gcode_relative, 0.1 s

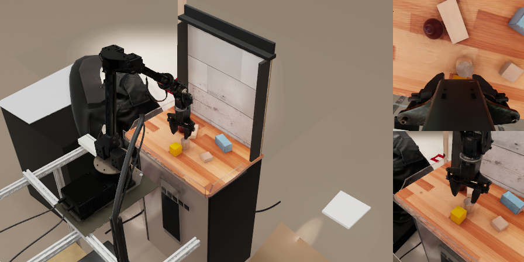R 265 7 63, 1 1 -100, 22 -98 -1, 42. Camera -494 -809 975, 55 54 -63, 70 -71 0

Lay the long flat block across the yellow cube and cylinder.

G91 G1 X10.1 Y1.5 Z0.7 A0.0 B-0.3 C3.6 S42.2
